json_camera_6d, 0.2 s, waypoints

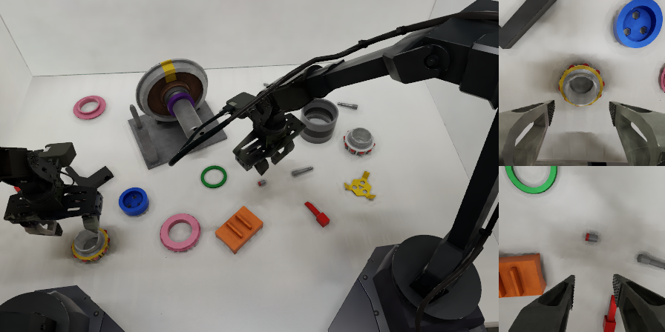R 39 -1 749, -3 54 84, 76 -53 37, 32. L -326 121 676, 1 57 82, 100 -7 4, 64. Camera 715, -1 -56 -83
{"right": {"position": [0.039, -0.001, 0.749], "rotation": [-0.644, -0.655, 0.396, 0.765, -0.531, 0.366], "gripper": 0.032}, "left": {"position": [-0.326, 0.121, 0.676], "rotation": [-0.087, -0.817, 0.570, 0.996, -0.075, 0.044], "gripper": 0.064}}

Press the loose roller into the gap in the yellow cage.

{"right": {"position": [0.033, 0.001, 0.769], "rotation": [-0.550, -0.698, 0.458, 0.834, -0.436, 0.337], "gripper": 0.032}, "left": {"position": [-0.326, 0.119, 0.676], "rotation": [-0.093, -0.821, 0.563, 0.996, -0.080, 0.048], "gripper": 0.064}}
